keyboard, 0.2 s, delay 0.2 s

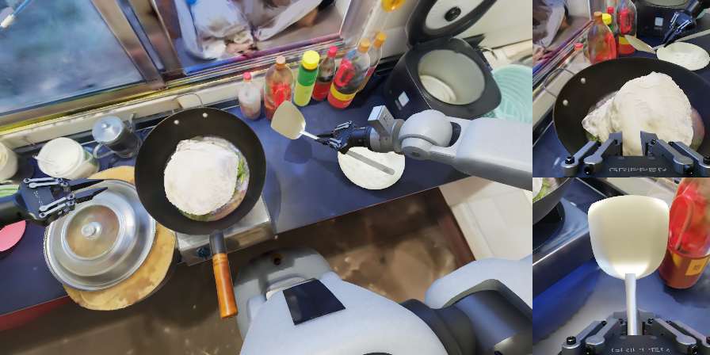R 157 696 333, -61 72 33, 47 -2 88, 12. L -351 511 136, 66 58 47, 58 0 -81, 19. Camera 886, 0 96 29, 100 0 0

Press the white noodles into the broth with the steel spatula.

R> a1 f17 s1 e2 x12 L> d1 r1
